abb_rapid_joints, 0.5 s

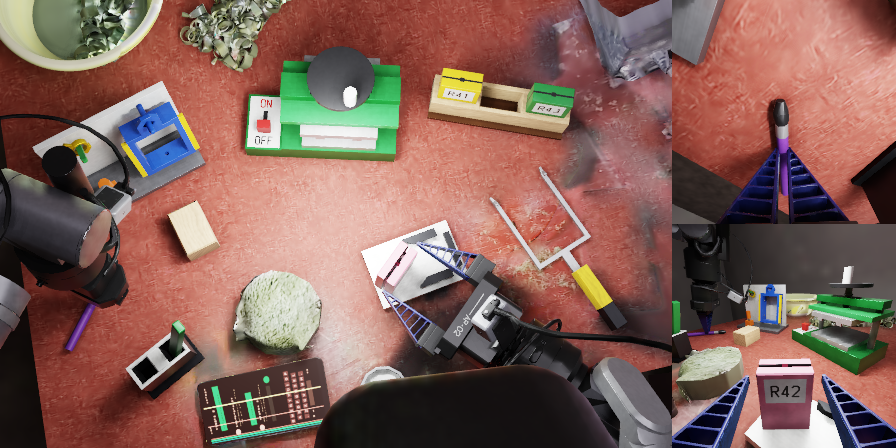R joints 12 -22 19 -85 38 -44 -48, 307 -75 78, 68 73 1, 73 -68 0, 74. L joints -37 53 -39 -83 58 87 93, 336 334 15, -9 6 -99, -53 -85 0, 10. Camera 133 36 1120, 23 -3 -97, -12 -99 0
T_ROB_R: MoveAbsJ [12.2,-22.2,19.1,-84.6,37.9,-44.5,-47.6], vmax, fine, tool0;
T_ROB_R: g_MoveTo 74.3;
T_ROB_L: MoveAbsJ [-37.3,53.1,-39.4,-83.0,58.3,86.6,92.9], vmax, fine, tool0;
T_ROB_L: g_MoveTo 10.1;

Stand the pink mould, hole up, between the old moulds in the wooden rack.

T_ROB_R: MoveAbsJ [13.8,-26.1,19.4,-89.7,38.9,-43.0,-44.8], vmax, fine, tool0;
T_ROB_R: g_MoveTo 75.5;
T_ROB_L: MoveAbsJ [-36.7,55.3,-37.8,-87.0,60.1,88.4,91.8], vmax, fine, tool0;
T_ROB_L: g_MoveTo 0.0;
